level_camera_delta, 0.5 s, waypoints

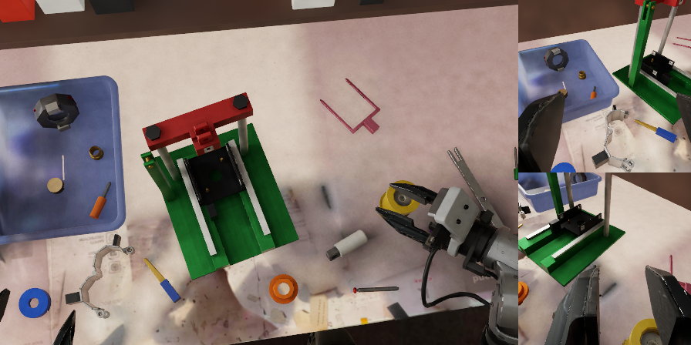R 174 749 175, -81 30 50, 51 -4 86, 32. L -261 699 33, 28 26 92, 96 -2 -29, 80. Camera 899, 0 96 27, 100 0 0

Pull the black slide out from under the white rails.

R370510520491437473499
